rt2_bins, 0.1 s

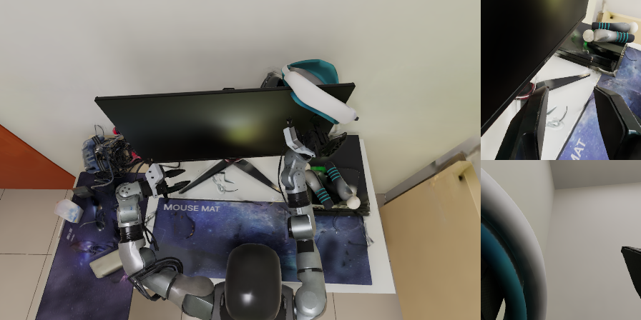R 392 -164 536, 15 -37 92, -98 -21 8, 82. L 333 228 278, 48 -84 -26, -86 -50 5, 36. Camera 30 36 1047, 44 3 -90, 6 -100 0

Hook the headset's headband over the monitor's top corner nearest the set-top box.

0 127 130 122 128 129 128 0 128 128 128 128 128 128 139
